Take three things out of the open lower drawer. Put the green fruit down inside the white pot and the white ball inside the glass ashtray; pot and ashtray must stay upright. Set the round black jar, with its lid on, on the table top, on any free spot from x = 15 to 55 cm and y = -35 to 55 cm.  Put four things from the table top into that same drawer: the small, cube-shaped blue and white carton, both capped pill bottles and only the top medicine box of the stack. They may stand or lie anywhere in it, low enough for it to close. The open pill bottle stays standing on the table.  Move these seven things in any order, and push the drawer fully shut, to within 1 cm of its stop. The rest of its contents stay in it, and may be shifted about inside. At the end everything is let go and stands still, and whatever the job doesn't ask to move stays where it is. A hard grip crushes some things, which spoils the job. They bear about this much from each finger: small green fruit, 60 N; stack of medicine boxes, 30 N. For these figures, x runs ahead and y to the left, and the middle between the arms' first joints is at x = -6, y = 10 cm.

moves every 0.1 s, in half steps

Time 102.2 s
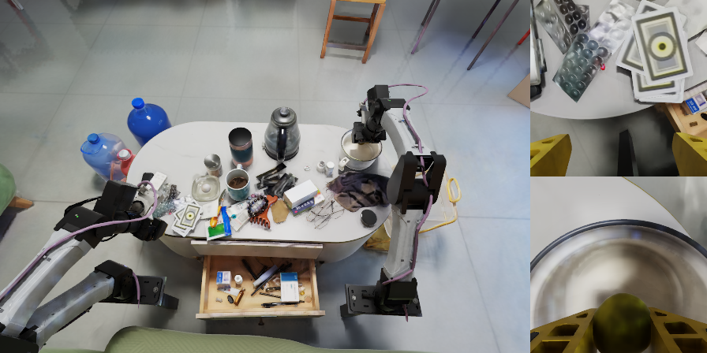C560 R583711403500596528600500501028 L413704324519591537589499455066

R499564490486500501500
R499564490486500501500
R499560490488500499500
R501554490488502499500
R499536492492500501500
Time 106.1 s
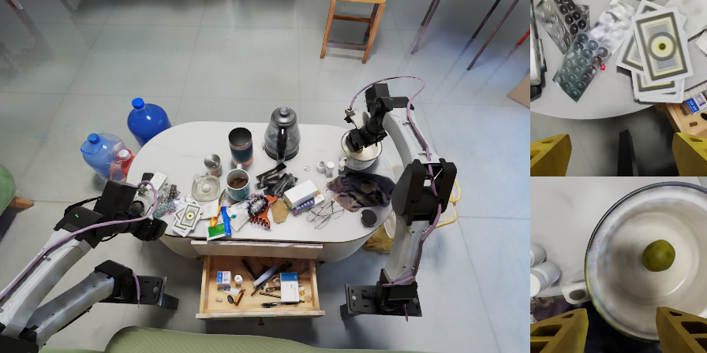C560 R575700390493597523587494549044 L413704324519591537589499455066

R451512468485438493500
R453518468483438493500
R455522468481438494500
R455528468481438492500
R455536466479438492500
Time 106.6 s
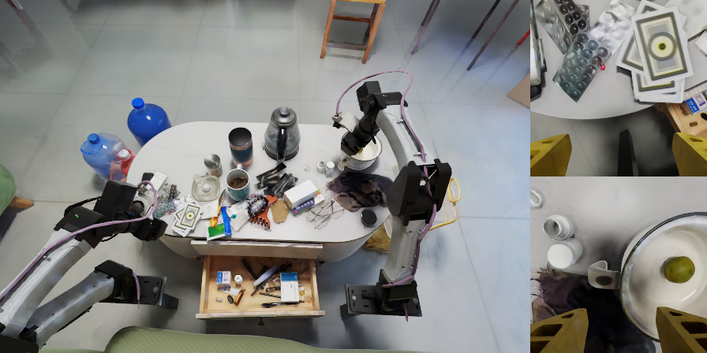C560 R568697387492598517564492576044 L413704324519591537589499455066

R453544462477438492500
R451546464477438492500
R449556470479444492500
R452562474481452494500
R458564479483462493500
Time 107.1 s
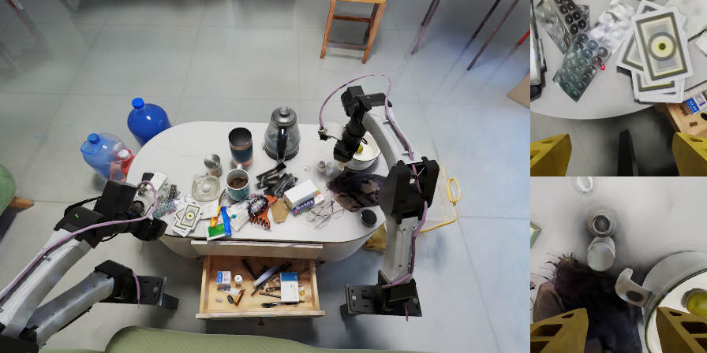C560 R560701383492599508537496593044 L413704324519591537589499455066

R470558482486472495500
R479560486486482495500
R483560487486488495500
R485562489488492497500
R483564487488494497500
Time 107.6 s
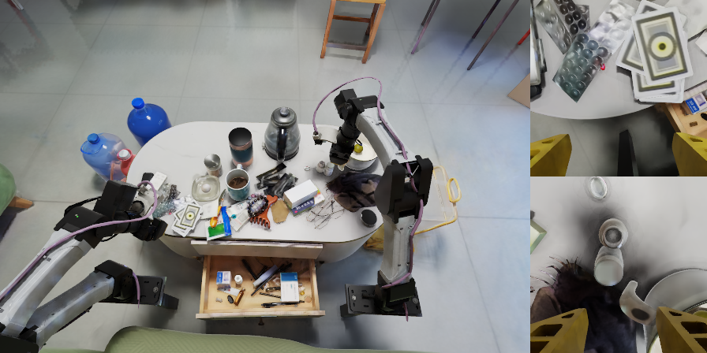C560 R557704382493600506530497595044 L413704324519591537589499455066

R483562487488494497500
R483558491490494497500
R483556491490496497500
R487554489488496497500
R489550487488496497500
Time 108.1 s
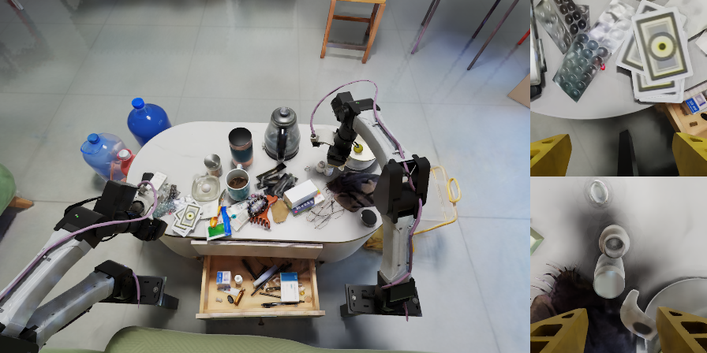C560 R556707383493600506528496596044 L413704324519591537589499455066

R491546485488496497500
R491544485488496497500
R491544485488496497500
R491544485488496497500
R493538487488498497500
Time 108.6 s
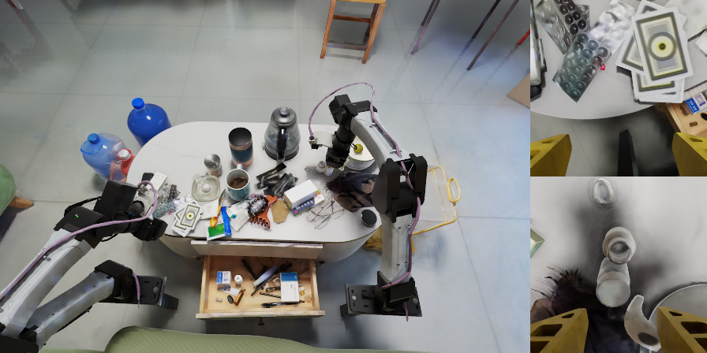C560 R555711382493600503528499596044 L413704324519591537589499455066

R497526490492498497500
R500508496
R502498498
R502496498
R502496498
R502496498
R500496498
R500496498
R500496498
R500496500
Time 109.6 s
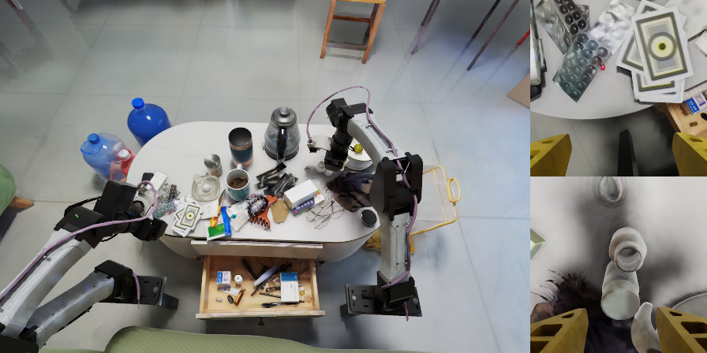C560 R555713381495600500527502596044 L413704324519591537589499455066

hold
R500496500
R500496500
R500496502
R500506502
R500512500
R500514500
R500514504
R499512508
R499514508
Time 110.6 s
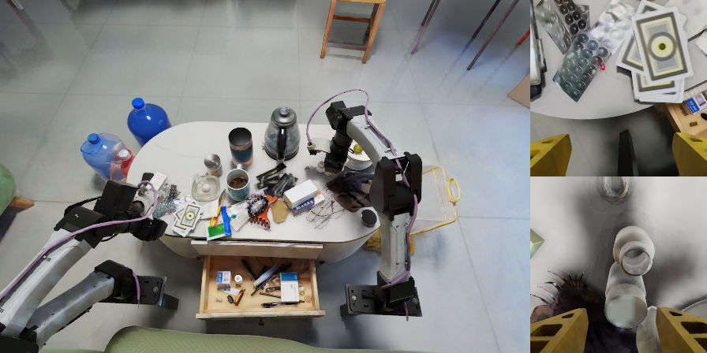C560 R555716380495600499527503596044 L413704324519591537589499455066

R499516506
R499516508
R499512508
R499508508
R499504508
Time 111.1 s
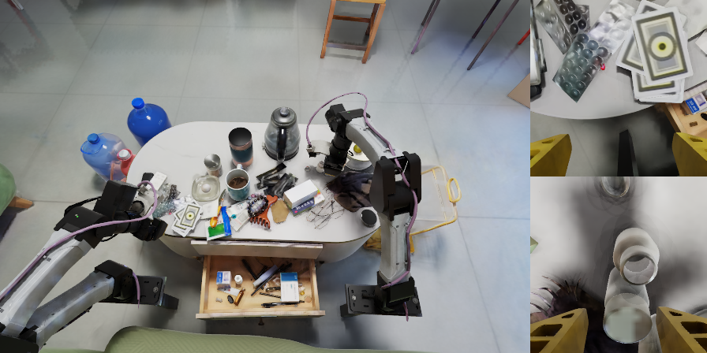C560 R555719380495600499527503596044 L413704324519591537589499455066

R499500508
R499500506
R499500506
R499500506
hold
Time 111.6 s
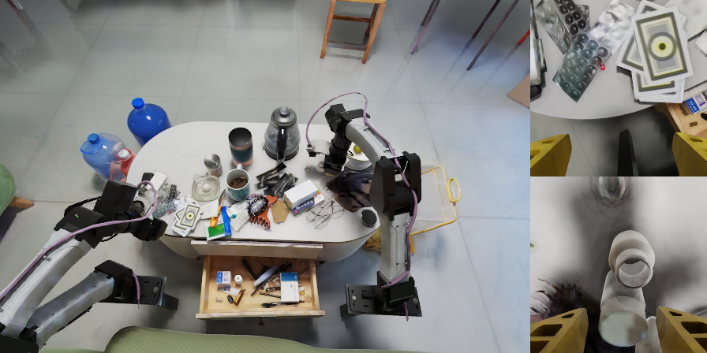C560 R555719381495600500527502596044 L413704324519591537589499455066

hold
hold
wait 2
R502500498500500500495
R500500498500500500495
R500498500500500500490
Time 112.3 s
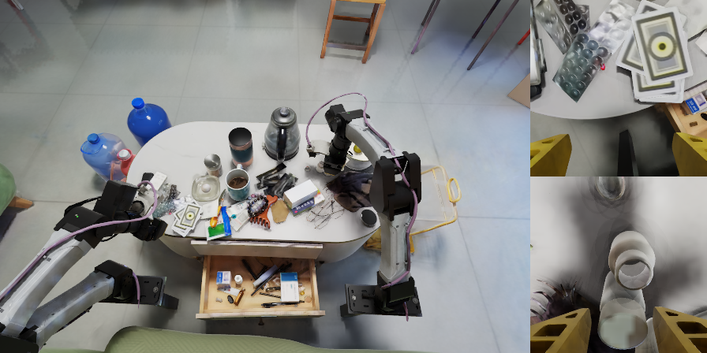C560 R555719381495600500527502596038 L413704324519591537589499455066

R500496502500500502490
R500496502500500502490
R500496502500500502490
R500496502500500500490
R500496502500500502490
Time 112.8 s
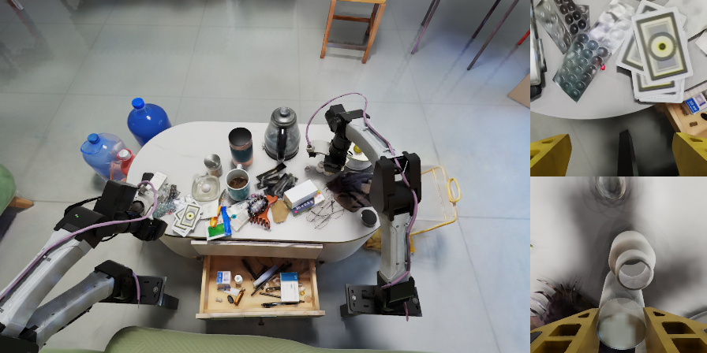C560 R555719381495600500527502596026 L413704324519591537589499455066

R500496502500502502495
R500496502500502500495
R502488500500502500495
R502480500500502502505
R504474498
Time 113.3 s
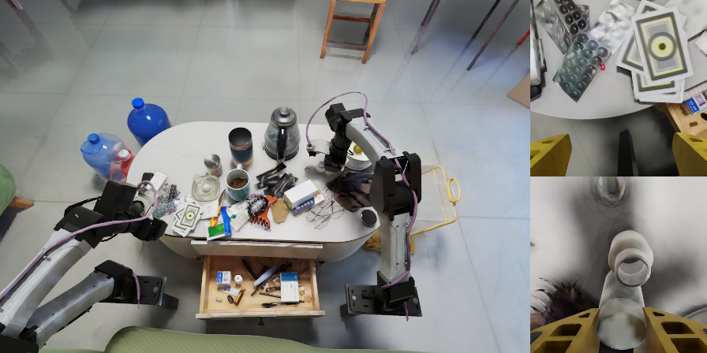C560 R555718381494600500527502596026 L413704324519591537589499455066

R506470496
R504452496
R504436496
R503404492
R503384484
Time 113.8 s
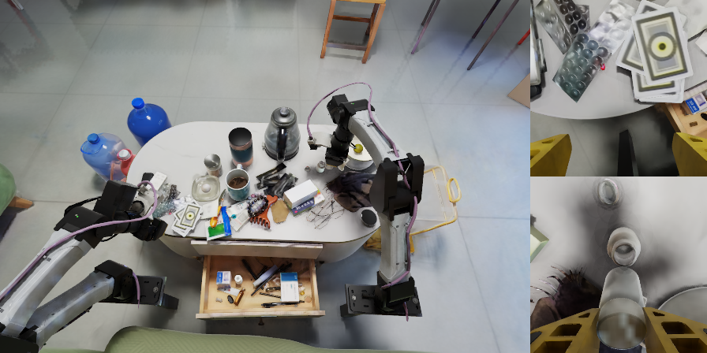C560 R555707382494600502526499596026 L413704324519591537589499455066

R488406459498510500500
R472440432494518499500
R462484411488526497500
R446500410490530499500
R445506420496534498500
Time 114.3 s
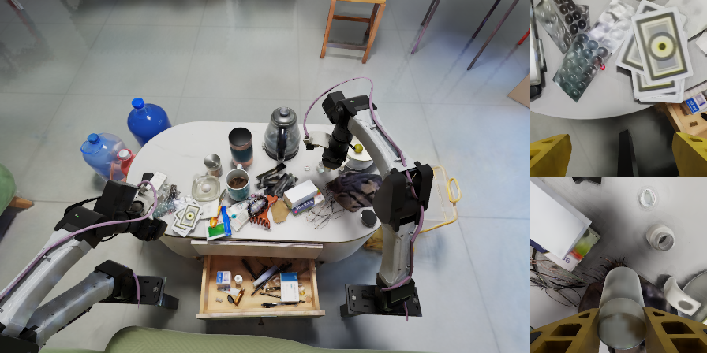C560 R548697369494600499534503594026 L413704324519591537589499455066

R448506434502538500500
R449502440506540499500
R449502442506540499500
R449504442506542499500
R451506442506542499500
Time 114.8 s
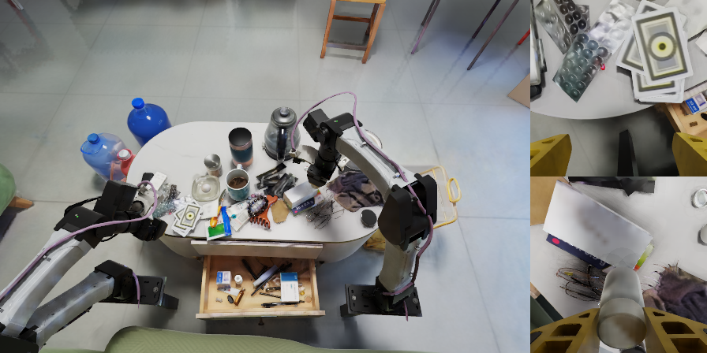C560 R537697354495600500550503586026 L413704324519591537589499455066

R453508440506542499500
R455508440506542499500
R455508438506542499500
R457510437506542499500
R458512435506542499500
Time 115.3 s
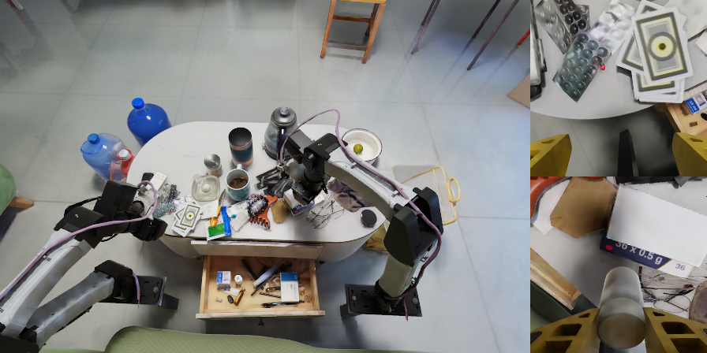C560 R527698339495600501565503576026 L413704324519591537589499455066

R460514435506542499500
R460514435506542499500
R461514437506544499500
R462516435506544499500
R464518435506544499500
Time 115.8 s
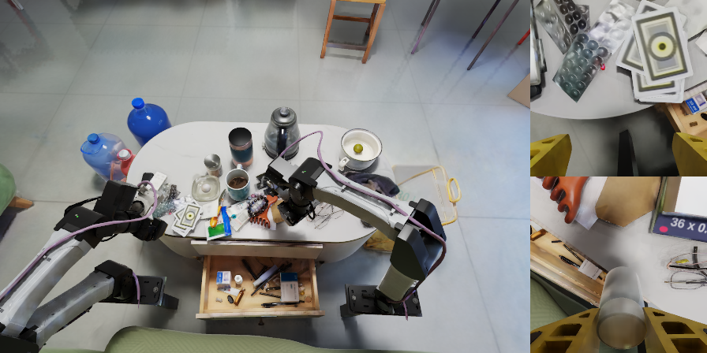C560 R518700323496600501578502563026 L413704324519591537589499455066

R468520434506544499500
R468520434506544499500
R468520434508544499500
R468522434508544499500
R470522434508544499500
